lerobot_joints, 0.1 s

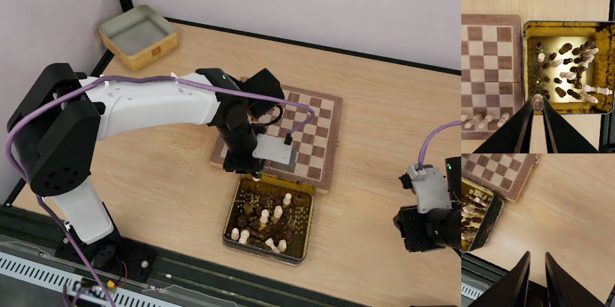R joints 17 47 44 -63 -4 -7, 176 -241 134, 37 17 -91, 42 -91 0, 20. L joints -40 96 68 -49 17 46, 228 44 92, -1 -35 -94, -100 -2 2, 11. Camera -119 6 725, 51 14 -85, 27 -96 0
{"right_j1.pos": 17.0, "right_j2.pos": 47.2, "right_j3.pos": 43.6, "right_j4.pos": -62.6, "right_j5.pos": -3.5, "right_j6.pos": -7.0, "right_grip.pos": 23, "left_j1.pos": -40.5, "left_j2.pos": 96.2, "left_j3.pos": 68.2, "left_j4.pos": -49.1, "left_j5.pos": 17.1, "left_j6.pos": 46.0, "left_grip.pos": 13}

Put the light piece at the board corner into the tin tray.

{"right_j1.pos": 17.0, "right_j2.pos": 47.2, "right_j3.pos": 43.6, "right_j4.pos": -62.6, "right_j5.pos": -3.5, "right_j6.pos": -7.0, "right_grip.pos": 23, "left_j1.pos": -41.2, "left_j2.pos": 94.8, "left_j3.pos": 67.0, "left_j4.pos": -47.6, "left_j5.pos": 18.3, "left_j6.pos": 45.4, "left_grip.pos": 0}
